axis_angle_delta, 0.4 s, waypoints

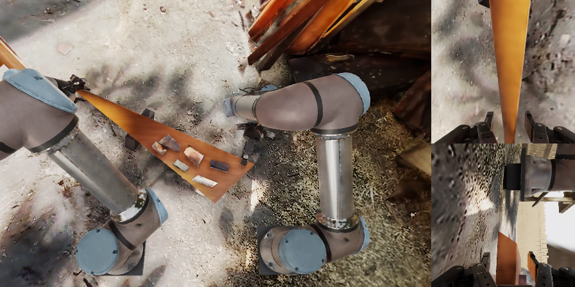R 326 -163 81, -94 32 -14, -13 4 99, 56. L 631 527 105, 41 -26 -87, -73 47 -49, 48. Camera 17 -4 1076, 37 -4 -93, 0 -100 5

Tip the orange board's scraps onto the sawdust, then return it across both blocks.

right position: 0.5 1.3 0.0; rotation: -0.68 0.73 0.08 0.2; gripper: 1.7
left position: 0.4 -0.3 -0.9; rotation: 0.67 0.74 -0.02 0.4; gripper: 0.8
